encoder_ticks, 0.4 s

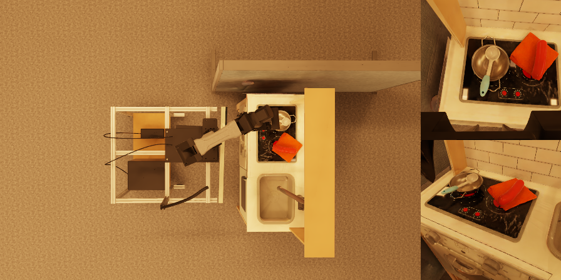R joints 27 60 49 -51 12 19, 204 79 131, 51 2 -86, 8 -100 2, 34. Camera -57 16 2009, 3 -1 -100, 100 0 3
2353,2727,2605,1468,2185,2264,34

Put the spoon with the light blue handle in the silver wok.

done
